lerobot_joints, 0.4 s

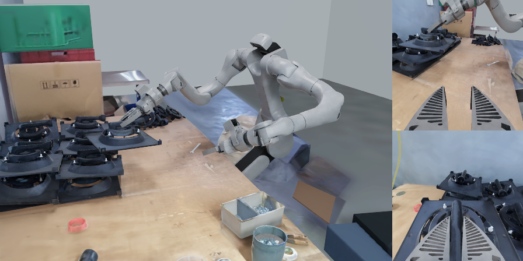R joints -36 -16 -24 -108 72 -64 -55, 719 -44 283, 83 18 -52, 19 -98 -5, 26. L joints 118 70 -40 -99 -47 2 -71, 396 296 229, 33 -80 -50, -93 -37 -1, 59. Camera 967 1688 871, -32 -88 -34, -94 34 0
{"right_j1.pos": -35.8, "right_j2.pos": -15.8, "right_j3.pos": -24.0, "right_j4.pos": -108.4, "right_j5.pos": 71.5, "right_j6.pos": -63.8, "right_j7.pos": -55.5, "right_grip.pos": 21, "left_j1.pos": 118.2, "left_j2.pos": 69.8, "left_j3.pos": -40.3, "left_j4.pos": -99.2, "left_j5.pos": -47.0, "left_j6.pos": 2.3, "left_j7.pos": -70.7, "left_grip.pos": 49}

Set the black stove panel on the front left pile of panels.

{"right_j1.pos": -27.0, "right_j2.pos": -5.6, "right_j3.pos": -26.2, "right_j4.pos": -86.0, "right_j5.pos": 57.1, "right_j6.pos": -50.2, "right_j7.pos": -53.0, "right_grip.pos": 0, "left_j1.pos": 118.2, "left_j2.pos": 69.8, "left_j3.pos": -40.3, "left_j4.pos": -99.2, "left_j5.pos": -47.0, "left_j6.pos": 2.3, "left_j7.pos": -70.7, "left_grip.pos": 50}
